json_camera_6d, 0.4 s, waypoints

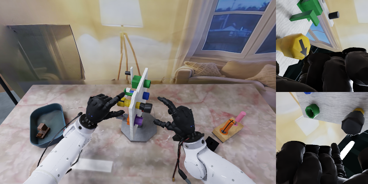R 84 69 573, -96 -20 18, -21 98 -2, 59, tips -33 -114 184, -29 -190 189, -18 -134 104, -4 -136 98, 14 -135 95. L -69 36 603, 97 -7 25, 6 -87 -50, 58, tips -11 114 200, -4 190 189, 1 131 108, 14 131 99, 30 132 94. Camera 720, 0 -71 -71
{"right": {"position": [0.084, 0.069, 0.573], "rotation": [0.171, 0.058, 0.984, -0.211, 0.977, -0.021], "gripper": 0.059, "thumb": [-0.033, -0.114, 0.184], "index": [-0.029, -0.190, 0.189], "middle": [-0.018, -0.134, 0.104], "ring": [-0.004, -0.136, 0.098], "little": [0.014, -0.135, 0.095]}, "left": {"position": [-0.069, 0.036, 0.603], "rotation": [-0.248, -0.494, 0.833, 0.063, -0.866, -0.495], "gripper": 0.058, "thumb": [-0.011, 0.114, 0.200], "index": [-0.004, 0.190, 0.189], "middle": [0.001, 0.131, 0.108], "ring": [0.014, 0.131, 0.099], "little": [0.030, 0.132, 0.094]}}

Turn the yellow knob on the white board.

{"right": {"position": [0.084, 0.069, 0.573], "rotation": [0.171, 0.056, 0.984, -0.210, 0.977, -0.019], "gripper": 0.060, "thumb": [-0.032, -0.115, 0.184], "index": [-0.028, -0.189, 0.189], "middle": [-0.018, -0.134, 0.104], "ring": [-0.004, -0.136, 0.098], "little": [0.014, -0.135, 0.095]}, "left": {"position": [-0.112, 0.039, 0.591], "rotation": [-0.227, -0.408, 0.884, 0.035, -0.911, -0.411], "gripper": 0.061, "thumb": [-0.011, 0.114, 0.200], "index": [-0.004, 0.190, 0.189], "middle": [0.001, 0.131, 0.108], "ring": [0.014, 0.131, 0.099], "little": [0.030, 0.132, 0.094]}}
